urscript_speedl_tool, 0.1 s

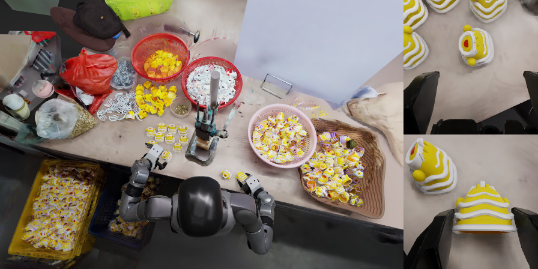R 207 1085 187, -47 57 67, 80 -6 60, 47. L -188 1033 267, 33 84 42, 79 -1 -61, 70. Camera 1113, 1 94 35, 100 -1 0

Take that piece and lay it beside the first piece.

speedl(in_tool([-0.058, -0.008, -0.010, 0.00, -0.22, 0.12]), a=5) # right
rq_move(48) # right
speedl(in_tool([0.003, -0.003, 0.153, -0.02, 0.01, 0.00]), a=5) # left
rq_move(40) # left
